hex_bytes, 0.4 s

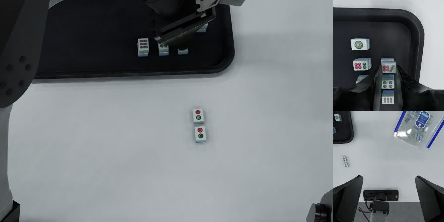R 274 404 386, 0 87 49, 100 0 -1, 87. L 36 674 460, 55 83 4, 7 0 -100, 22. Camera 717, 1 90 43, 100 -1 0

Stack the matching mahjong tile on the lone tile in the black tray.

8008008008008008000007FD80680A800800800DDE
